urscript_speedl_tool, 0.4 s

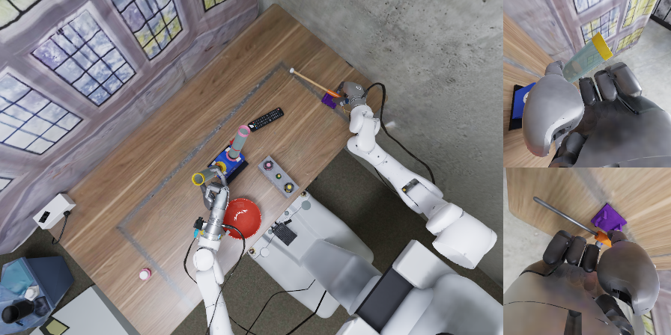R 374 1065 508, -19 97 17, -55 4 -83, 15, tips -43 -149 233, -42 -174 233, -17 -140 135, 2 -140 134, 18 -144 125. L -160 927 136, -63 -4 78, 72 -40 57, 38, tips -62 141 229, -61 190 229, -28 144 137, -6 147 132, 11 152 128. Camera 1123, 0 98 17, 100 0 0

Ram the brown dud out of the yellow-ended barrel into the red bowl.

speedl(in_tool([0.000, 0.000, 0.000, 0.00, 0.00, 0.00]), a=5) # right
rq_move(255) # right
set_thumb([0.000, 0.000, 0.000]) # right
set_index([0.000, 0.000, 0.000]) # right
set_middle([0.000, 0.000, 0.000]) # right
set_ring([0.000, 0.000, 0.000]) # right
set_little([0.000, 0.000, 0.000]) # right
speedl(in_tool([0.001, -0.001, 0.000, 0.00, 0.00, 0.00]), a=5) # left
rq_move(255) # left
set_thumb([0.000, 0.000, 0.000]) # left
set_index([0.000, 0.000, 0.000]) # left
set_middle([0.000, 0.000, 0.000]) # left
set_ring([0.000, 0.000, 0.000]) # left
set_little([0.000, 0.000, 0.000]) # left
